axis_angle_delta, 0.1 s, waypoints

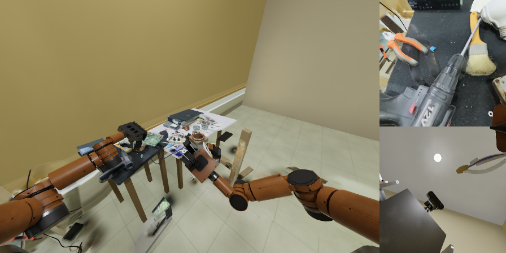R 512 -45 302, -36 0 93, -15 -99 -6, 60, tips -91 -69 153, -124 -146 147, -86 -150 149, -37 -90 42, -19 -109 35. L 807 397 58, -5 29 -95, 96 29 4, 94, tips -93 65 156, -135 163 151, -111 184 148, -36 90 43, -18 109 35. Base. Camera 91 -1 657, 85 0 -53, 0 -100 0

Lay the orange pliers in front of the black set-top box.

right position: 0.0 -0.1 0.0; rotation: -0.30 -0.95 0.03 0.6; gripper: 5.9; thumb: -0.1 0.1 0.1; index: 0.1 0.0 0.1; middle: -0.1 -0.1 0.0; ring: 0.0 0.0 0.0; little: 0.0 0.0 -0.1
left position: 0.0 0.0 0.8; rotation: -0.41 -0.68 0.61 0.7; gripper: 9.4; thumb: 0.0 0.1 -0.1; middle: 0.0 0.0 0.0; ring: 0.0 0.0 0.0; little: 0.0 0.0 -0.1
base: 0.0 0.0 0.0
